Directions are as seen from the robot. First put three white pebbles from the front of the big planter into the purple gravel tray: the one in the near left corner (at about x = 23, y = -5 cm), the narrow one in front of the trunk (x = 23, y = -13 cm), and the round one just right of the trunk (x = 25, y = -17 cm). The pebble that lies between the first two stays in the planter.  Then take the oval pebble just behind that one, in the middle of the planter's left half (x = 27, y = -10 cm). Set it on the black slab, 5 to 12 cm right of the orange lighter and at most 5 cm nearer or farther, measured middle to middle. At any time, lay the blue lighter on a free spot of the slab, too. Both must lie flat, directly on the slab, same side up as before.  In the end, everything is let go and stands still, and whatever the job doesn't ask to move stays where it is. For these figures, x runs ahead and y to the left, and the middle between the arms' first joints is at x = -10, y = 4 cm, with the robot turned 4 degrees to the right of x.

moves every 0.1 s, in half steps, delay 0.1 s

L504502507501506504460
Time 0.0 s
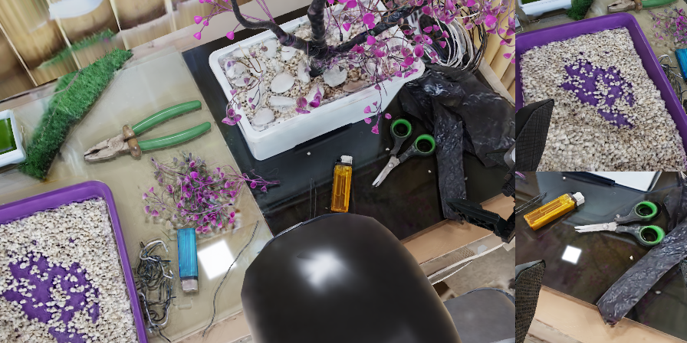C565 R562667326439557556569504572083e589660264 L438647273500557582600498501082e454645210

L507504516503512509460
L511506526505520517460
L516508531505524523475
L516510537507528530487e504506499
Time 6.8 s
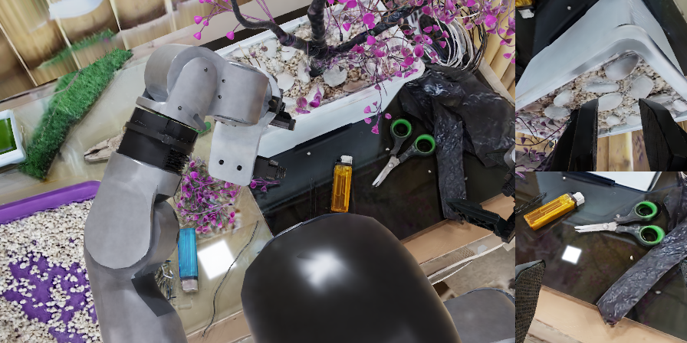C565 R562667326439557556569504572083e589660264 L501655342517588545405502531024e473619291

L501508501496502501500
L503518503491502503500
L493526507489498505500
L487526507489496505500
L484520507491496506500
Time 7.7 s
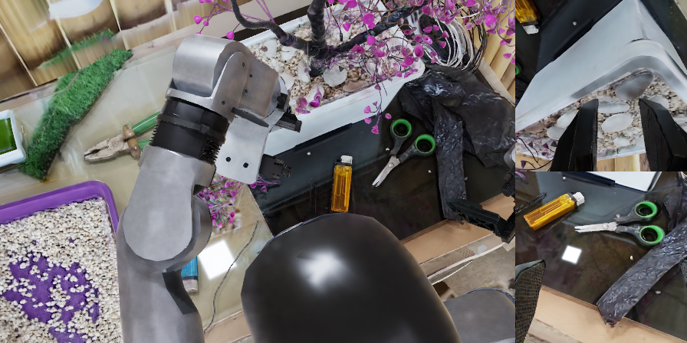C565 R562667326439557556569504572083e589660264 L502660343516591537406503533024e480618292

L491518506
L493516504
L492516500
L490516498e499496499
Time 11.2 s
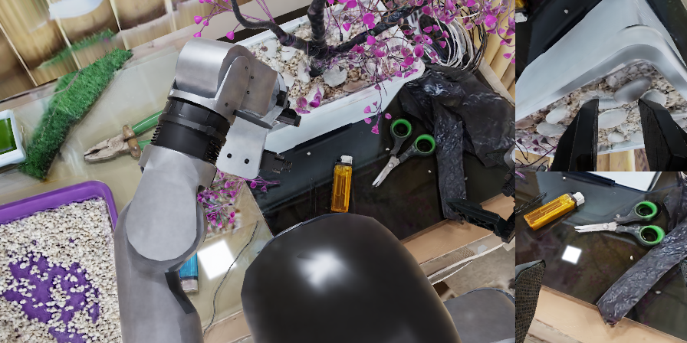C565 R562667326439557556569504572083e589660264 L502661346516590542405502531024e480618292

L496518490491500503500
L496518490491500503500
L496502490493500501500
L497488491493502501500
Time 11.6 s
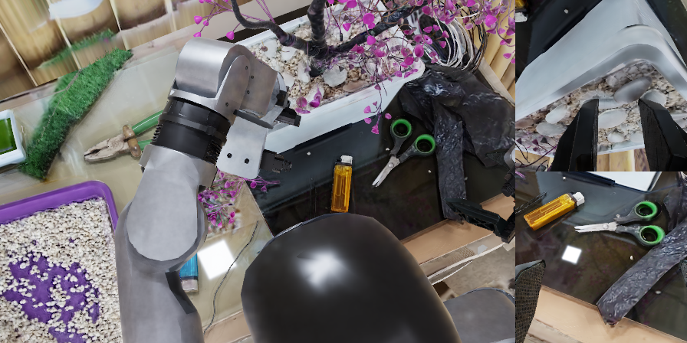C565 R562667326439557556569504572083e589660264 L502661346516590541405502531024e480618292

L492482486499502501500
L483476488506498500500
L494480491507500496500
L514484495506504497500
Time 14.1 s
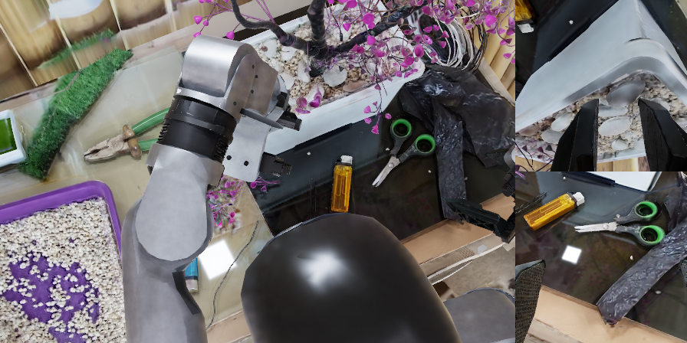C565 R562667325439557556569504572083e589660264 L502661344516591538405503532024e482618292

L496506499
hold
hold
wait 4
L500502500499500501484
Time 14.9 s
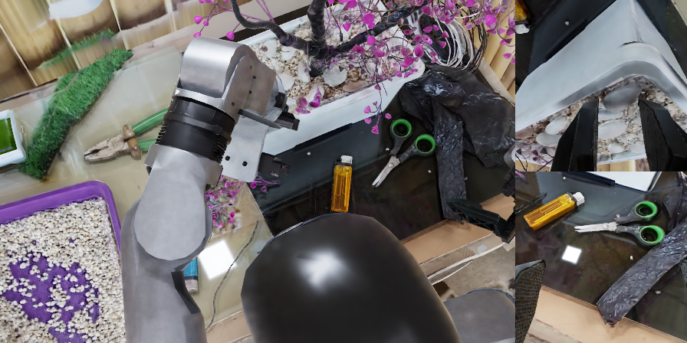C565 R562667325439557556569504572083e589660264 L502662345515591538405502532024e482618292

L500502500499500501484
L497502500499500501489
L497502500501500501489
L497502500500500503489
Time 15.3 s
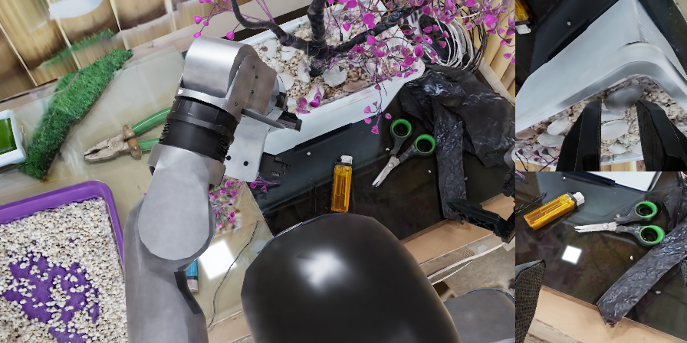C565 R562667325439557556569504572083e589660264 L502662345515591538405503532020e482618292

hold
hold
hold
hold
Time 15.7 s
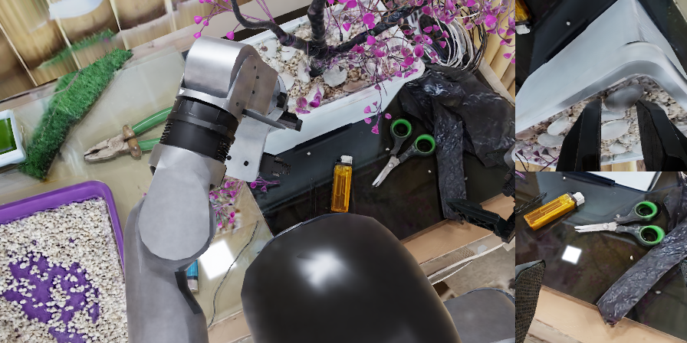C565 R562667325439557556569504572083e589660264 L502662345515591538405502532020e482618292

hold
L497488497
L496474496
L490454487510498496490
L485438481520498492490
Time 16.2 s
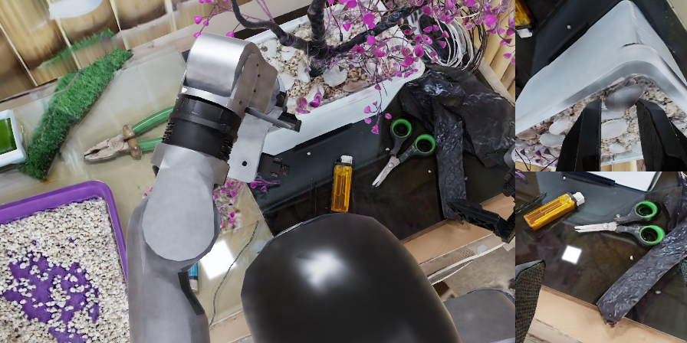C565 R562667325439557556569504572083e589660264 L501660344513592537405501531020e481617291

L482448459514498489490
L487464446507500493490
L478480443500498494490
L466492444497496497490e437490458
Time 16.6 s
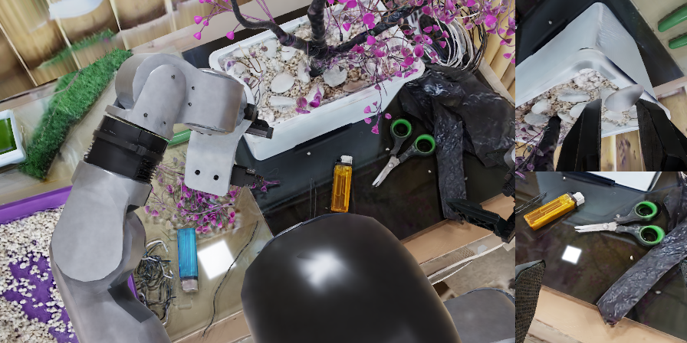C565 R562667325439557556569504572083e589660264 L492654338512589544403500526020e465618287

L460500447497494497490e443494455
L453504448496494499490
L451510458499496496490
L447516468500498497490
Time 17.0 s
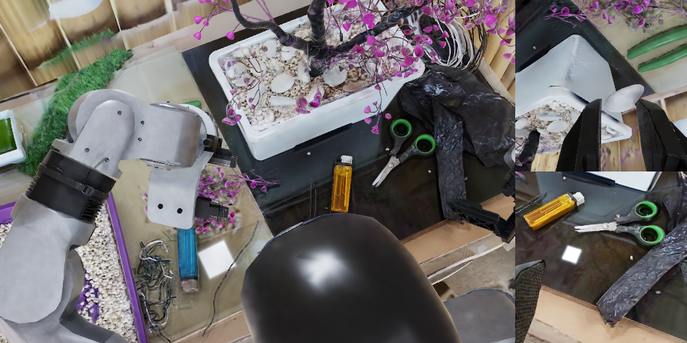C565 R562667325439557556569504572083e589660264 L481655329509590542402500520020e454618279

L444516474503498497490
L442512484506500497490
L439516486507500499490
L438516491507500499490
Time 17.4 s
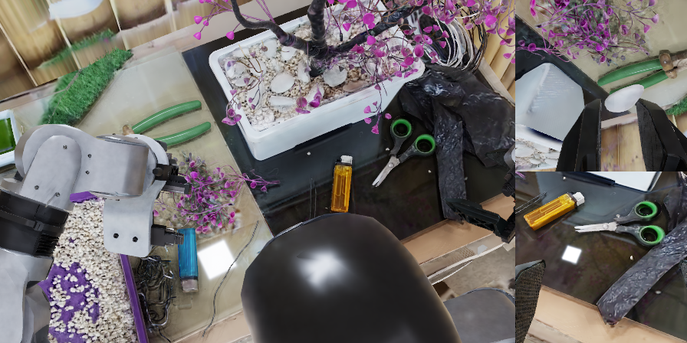C565 R562667325439557556569504572083e589660264 L469661323508591540401501517020e447623273

L462502498510500499490
L460500499510500499490
L449506496510498499490
L432514493508496500490
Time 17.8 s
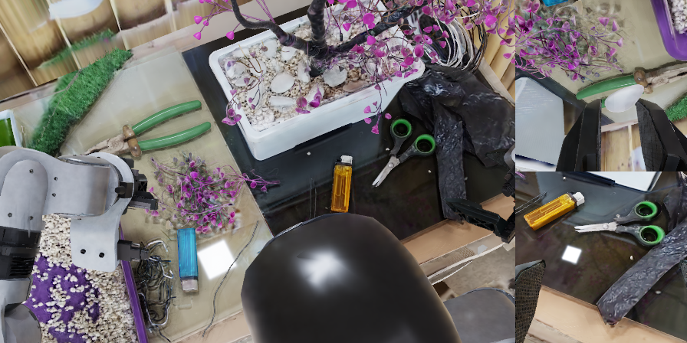C565 R562667325439557556569504572083e589660264 L460666320508591540401501516020e443628269

L455498502510498499490e490506479
L452500502511498500490e489502474
L446514499510498502490
L446522499508498503490
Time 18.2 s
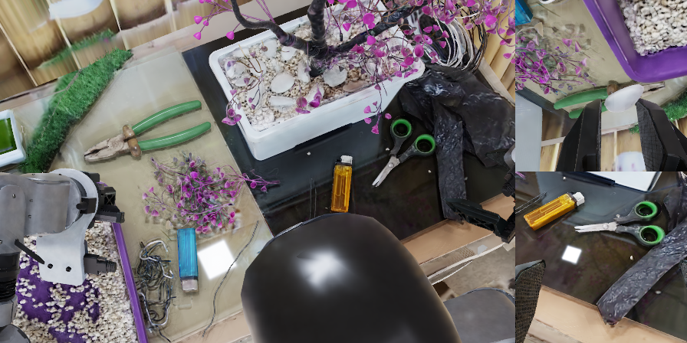C565 R562667325439557556569504572083e589660264 L450670318508591540401503514020e441631264

L455518505511500503490
L463522505510500502490
L476520507507500502490e496490479
L486518508507502502490e497488483
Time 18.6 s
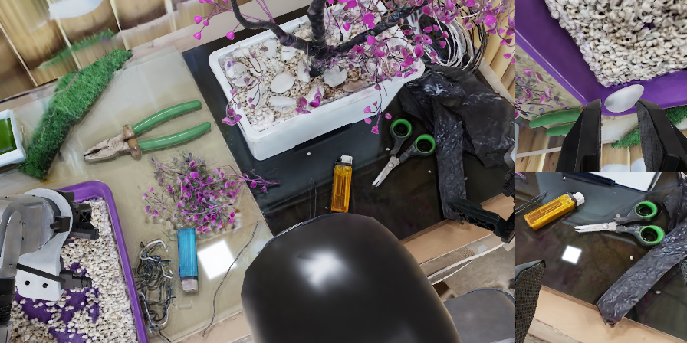C565 R562667325439557556569504572083e589660264 L441678316506591542401501512020e439634259

L494520506507502499490
L500526506506502497490
L498516507507502499490
L498504510507502499490
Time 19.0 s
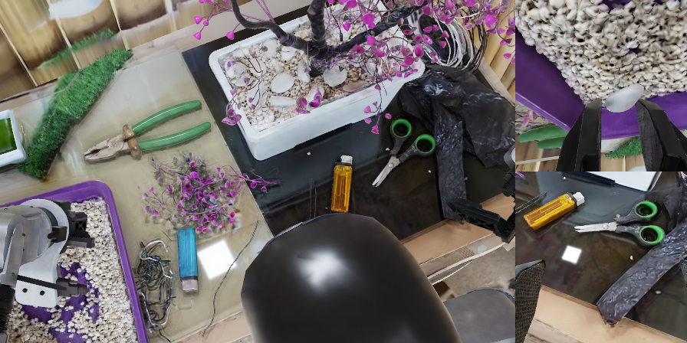C565 R562667325439557556569504572083e589660264 L440683315506591542401501511020e439633257

L498500510506502500490
L498500510506500500490
L500502508506500500490
L500502508506500500490
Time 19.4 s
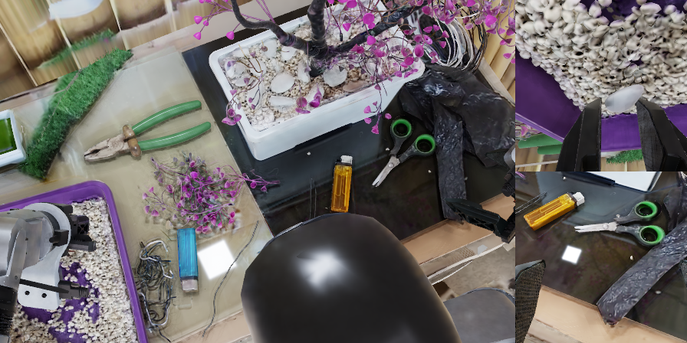C565 R562667325439557556569504572083e589660264 L440685315507591542401502512020e439634257

L500502508508502500490e499492496
L498502510507502502490e499490496
L501498510506500500490
L507496507
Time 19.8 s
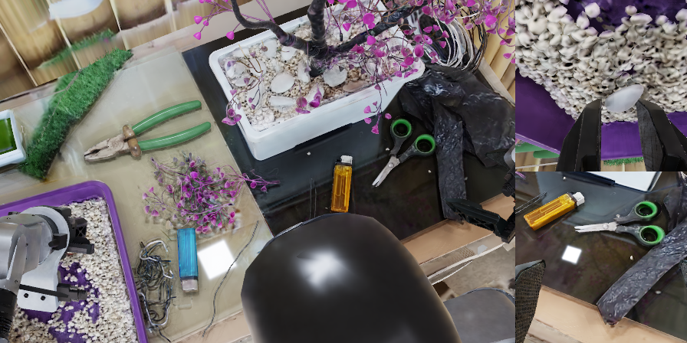C565 R562667325439557556569504572083e589660264 L438686316505590543401500512020e439634256

L507498504
L508496506
L507496504503502497514
L507496504503502497511
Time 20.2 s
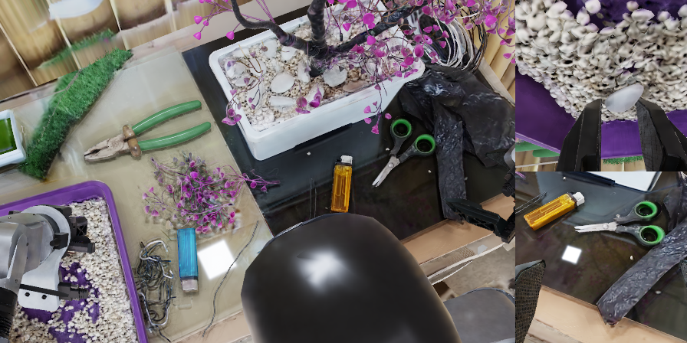C565 R562667325439557556569504572083e589660264 L439686316505590543401500512021e439633256

L503496506503502497507
L501492507
L499494504
L499494504
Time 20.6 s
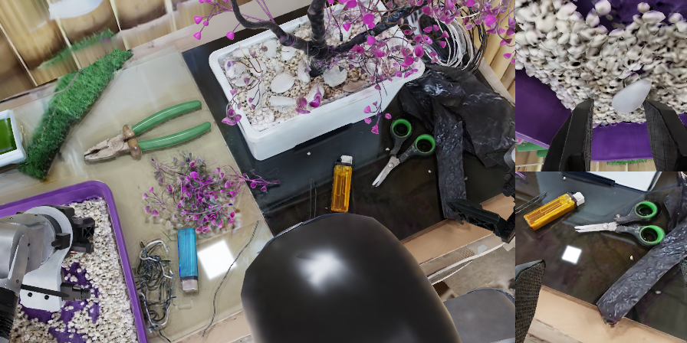C565 R562667325439557556569504572083e589660264 L440687316507590543401502513030e439634256

L497494503
L496498501
L497498500
L496498501
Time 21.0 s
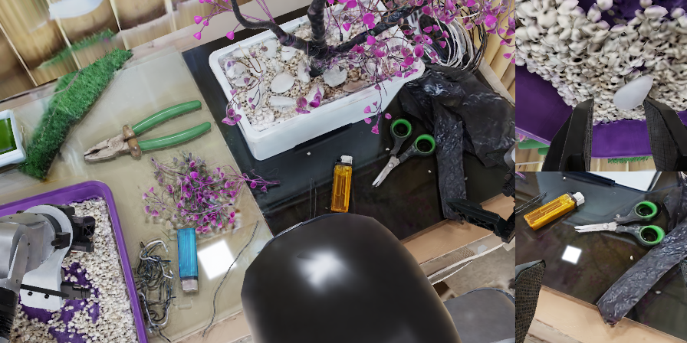C565 R562667325439557556569504572083e589660264 L440686316508590544401502513030e439634256

hold
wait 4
L503480500
L504462501
L517438503500502500491
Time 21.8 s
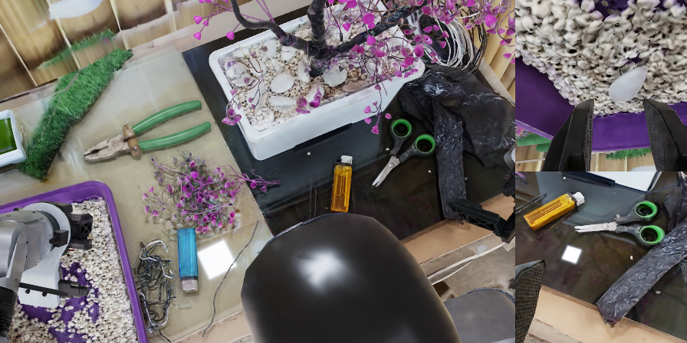C565 R562667325439557556569504572083e589660264 L439684317506589545401500513030e439633257

L531426503499502499491
L561426508499508496495
L586436508499514496500
L592452509500516494500
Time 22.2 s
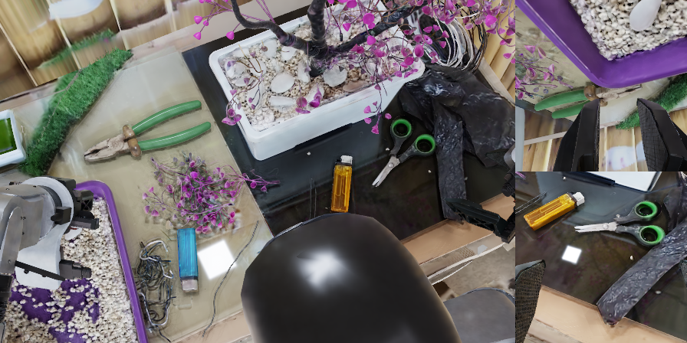C565 R562667325439557556569504572083e589660264 L446670320507588547401499516022e440628260

L586462508500514494500
L580470508500514494500
L580472508500514494500e517470523
L576476507499514496500e519466523
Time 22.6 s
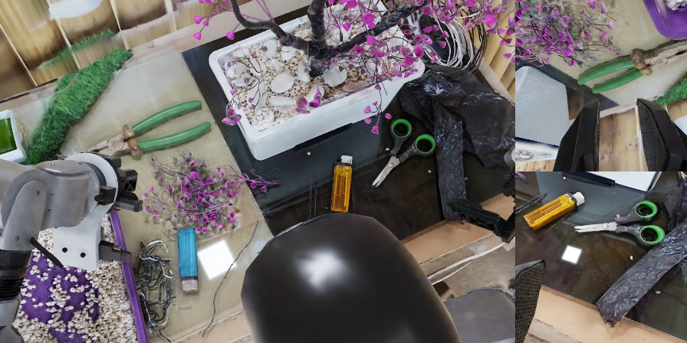C565 R562667325439557556569504572083e589660264 L460661322513587548403500525022e442624265

L576478507499514496500
L579486507494514494500
L578482511497514494500
L575482514499514496500
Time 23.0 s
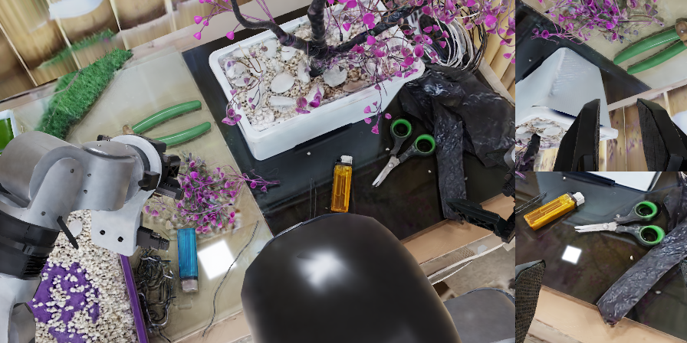C565 R562667325439557556569504572083e589660264 L474656325519586548406501535022e446619270

L572484517500514494500
L575488520500516494500
L575488522500516494500
L575492525503518494500
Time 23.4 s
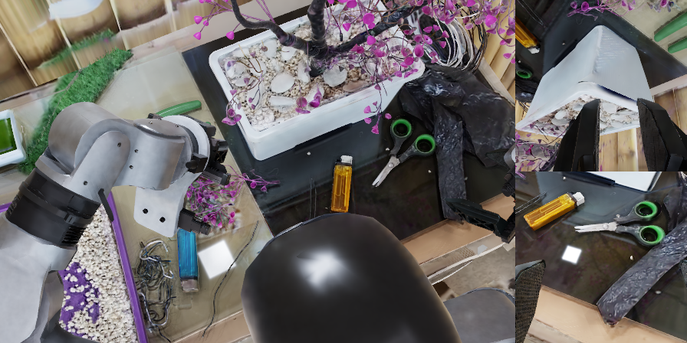C565 R562667325439557556569504572083e589660264 L489653329526585546411502546022e453616278

L572494528503518494500
L569494531506518494500
L566496539504516496500
L561500546504512496500
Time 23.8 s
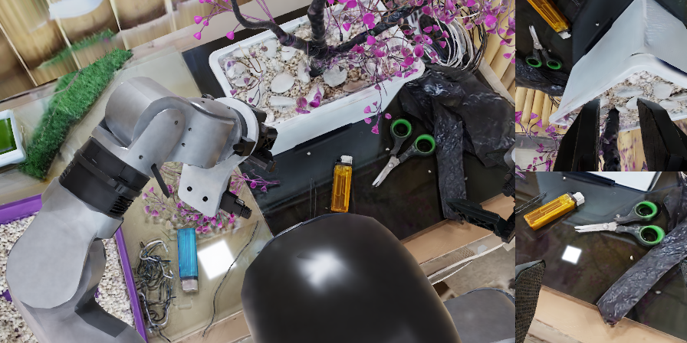C565 R562667325439557556569504572083e589660264 L501653333534583544417505556022e460616284

L550502549504508496500
L525500534
L515502533503500500500
L514506531
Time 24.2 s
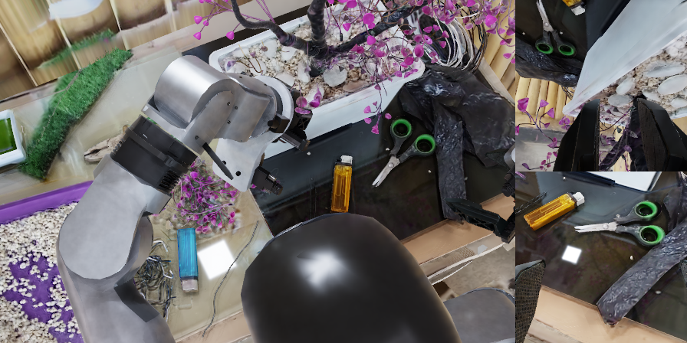C565 R562667325439557556569504572083e589660264 L511653339539581543421506561022e469617289

L514510534501500501500
L502508531
L502508525
L498506516
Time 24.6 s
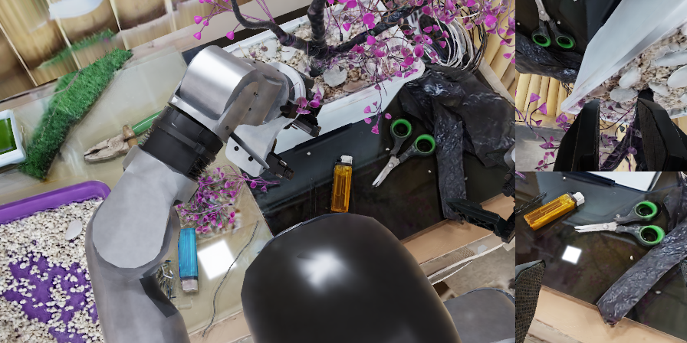C565 R562667325439557556569504572083e589660264 L514654344540581543422507562022e475617291

L497506514
L497504514
L498506516
L497506514
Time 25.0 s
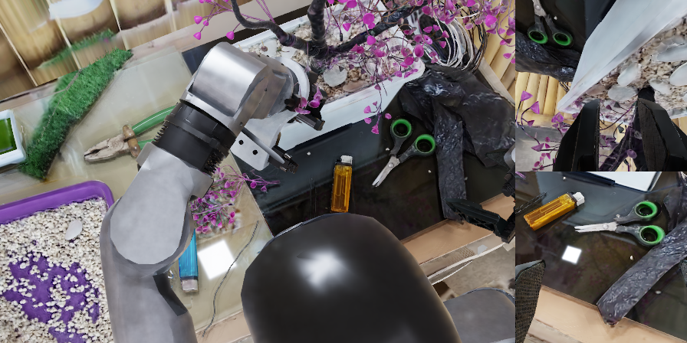C565 R562667325439557556569504572083e589660264 L515655346541581543422507562022e478617291

L497506514
L496504513
L493504510
L491502506
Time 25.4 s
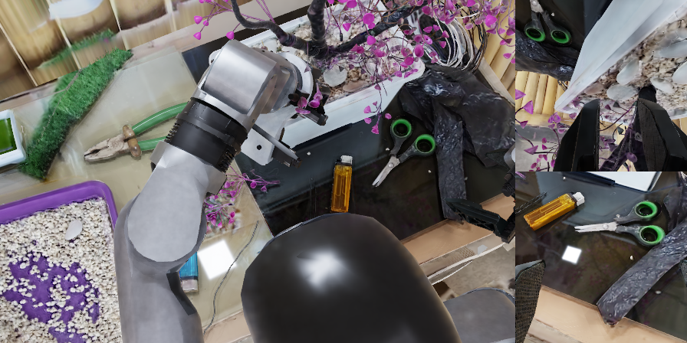C565 R562667325439557556569504572083e589660264 L516655348541581543422507562022e481617292

L493502504
L494502503
L494502503
L496502501
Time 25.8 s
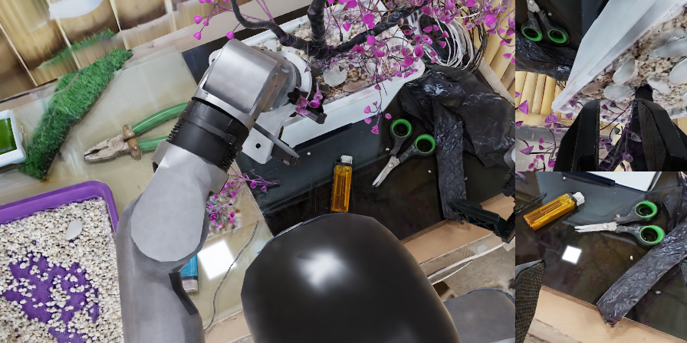C565 R562667325439557556569504572083e589660264 L515655348540581543421506561022e481617292

hold
hold
hold
L504510507500502500500
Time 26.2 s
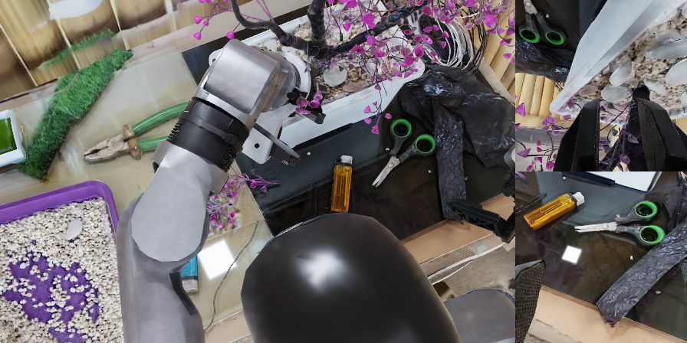C565 R562667325439557556569504572083e589660264 L515656348539581543421506561022e481617292

L507520510
L505524514500502500500
L498516510
L497514508
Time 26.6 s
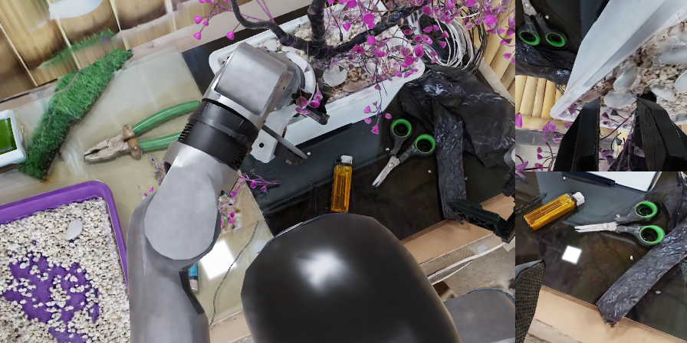C565 R562667325439557556569504572083e589660264 L517658350540581543422505562022e483618292

L496514507
L497518508
L497516508499500501500
L494514508
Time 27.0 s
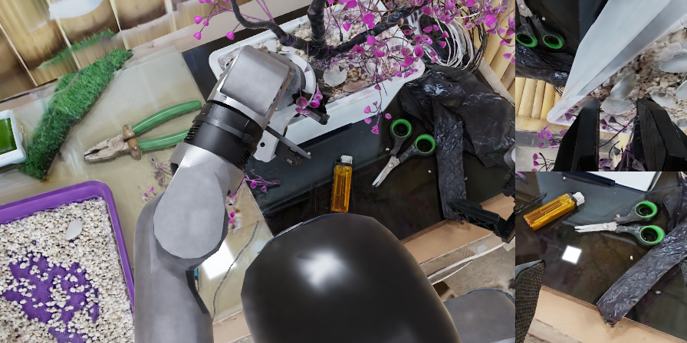C565 R562667325439557556569504572083e589660264 L517660351540581543422506563022e485620293

L489514508
L489512508
L491510506
L491506503
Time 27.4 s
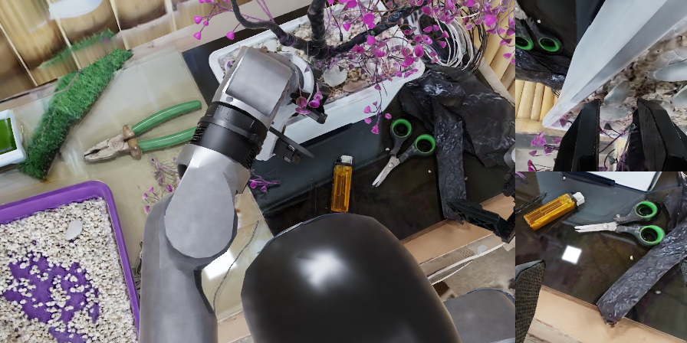C565 R562667325439557556569504572083e589660264 L517662352540581543422505563022e486621293

L494506500
L494506500
L497504500
L497504500
L496504501
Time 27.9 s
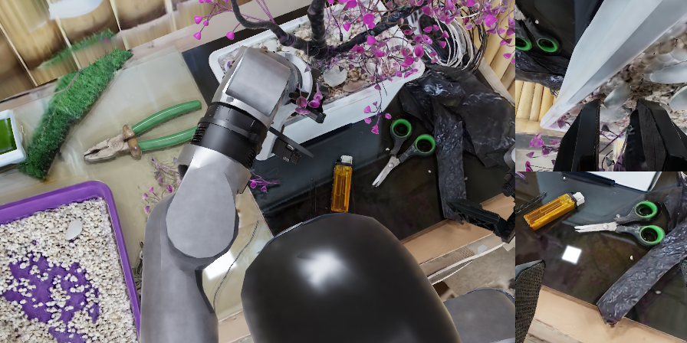C565 R562667325439557556569504572083e589660264 L516662352540581543422505563022e486621293

L497502500
hold
hold
L499502499500500500478
L499502499500500500478
